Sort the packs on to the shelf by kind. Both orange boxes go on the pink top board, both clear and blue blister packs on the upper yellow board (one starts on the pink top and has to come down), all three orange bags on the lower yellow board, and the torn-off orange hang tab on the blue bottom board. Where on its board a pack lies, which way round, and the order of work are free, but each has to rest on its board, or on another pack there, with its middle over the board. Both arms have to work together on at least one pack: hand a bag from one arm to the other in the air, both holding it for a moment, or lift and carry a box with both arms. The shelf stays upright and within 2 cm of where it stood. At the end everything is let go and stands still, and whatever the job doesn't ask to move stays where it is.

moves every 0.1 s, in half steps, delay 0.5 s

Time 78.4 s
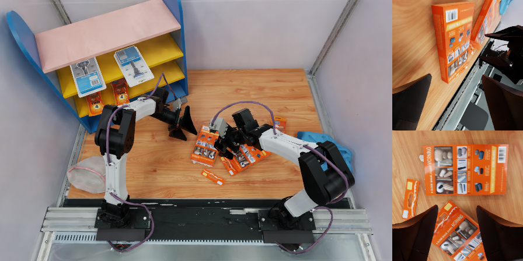C560 R520723360437575521533501594070 L490722377583555489553417485089

hold
hold
R496516498 L502518499500500500460
R493532497 L502534496500500500460
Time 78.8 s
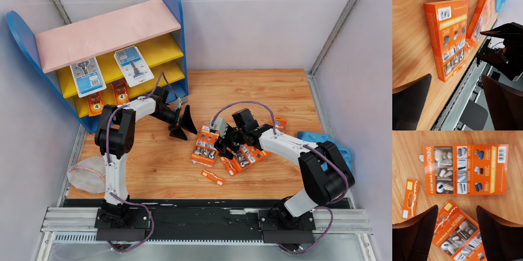C560 R520723360437575521533501594070 L490720377584553487551415484089

R493550497 L504554495500500500460
R493562500 L503574491498500501460
R495560506 L504584485496500501462
R493550512 L504582485494498502477
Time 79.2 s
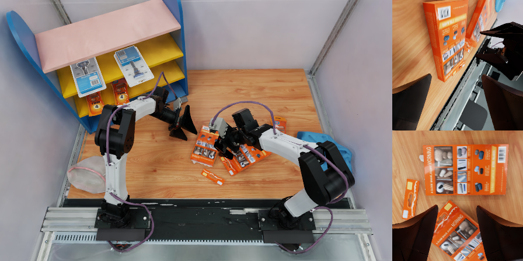C560 R520723360437575521533501594070 L490720377584552487551415485084

R493528515507502503500 L505572489
R493512515507502503500 L508566490
R495502513 L508560490
R497500509 L507560485
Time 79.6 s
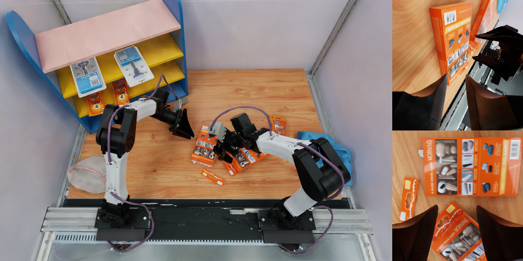C560 R519731358437576518532503595070 L490726377584552488550415484011

R500502507 L504546485
R501504504 L503534486
R493504507 L510528483
R486504507 L519528478496500505500
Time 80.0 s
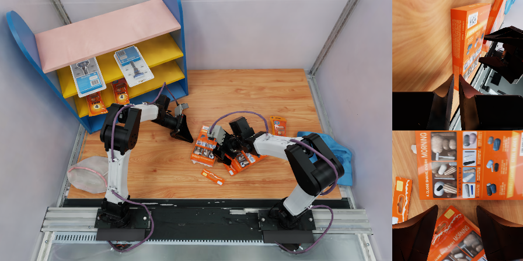C560 R519735358437575519532502595070 L491734377585552488550415484008

R475502510 L525530473495500506500
R466496514 L528530471495498506500
R461486524 L519530478496498508500
R459482528 L509530482496496508500
